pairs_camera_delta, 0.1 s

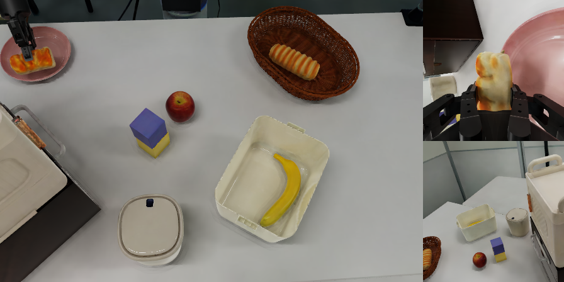R -498 -235 974, 25 95 16, -19 -12 97, 39. Camera 862, 2 -43 -90

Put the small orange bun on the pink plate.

position x=+3 y=+2 z=+6 rotation rx=+0.1 ry=+0.2 rz=-0.1 grip=-39
